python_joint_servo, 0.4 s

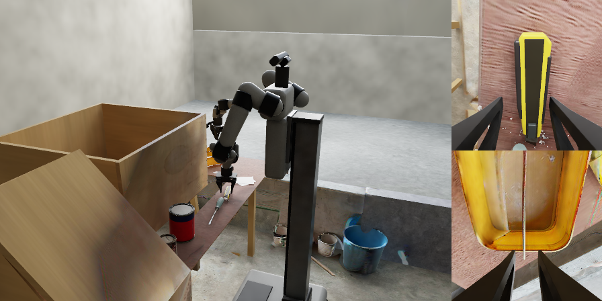R joints -25 55 -25 -95 -20 52 -75, 465 -399 147, 1 0 -100, 77 -64 0, 25. L joints -22 23 -76 -106 16 83 -5, 245 5 19, 0 1 -100, -97 -22 -1, 51. Camera -453 1739 919, 35 -87 -34, -93 -38 0
right.servo_j([-0.442, 0.966, -0.441, -1.654, -0.351, 0.910, -1.313])
right.gripper.move(0.025)
left.servo_j([-0.393, 0.402, -1.331, -1.855, 0.272, 1.442, -0.088])
left.gripper.move(0.051)

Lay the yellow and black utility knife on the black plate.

right.gripper.move(0.026)
left.servo_j([-0.410, 0.397, -1.349, -1.831, 0.309, 1.402, -0.084])
left.gripper.move(0.052)
